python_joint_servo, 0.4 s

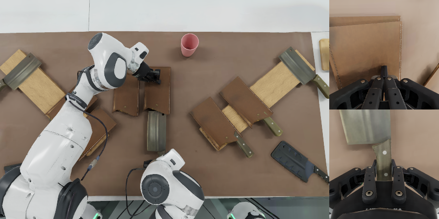R joints 42 1 11 -130 -3 131 62, 302 8 65, 3 -2 -100, -9 -100 2, 32. L joints -26 47 1 -70 -41 113 1, 668 22 35, -17 -57 -81, -1 -82 58, 0. Camera 436 -8 860, 12 0 -99, -1 -100 0
right.servo_j([0.736, 0.023, 0.193, -2.273, -0.048, 2.284, 1.083])
right.gripper.move(0.032)
left.servo_j([-0.447, 0.814, 0.020, -1.215, -0.717, 1.976, 0.010])
left.gripper.move(0.000)

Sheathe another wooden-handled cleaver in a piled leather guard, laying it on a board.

right.servo_j([0.719, 0.073, 0.173, -2.223, -0.058, 2.282, 1.054])
right.gripper.move(0.000)
left.servo_j([-0.451, 0.803, 0.020, -1.251, -0.723, 2.011, 0.028])
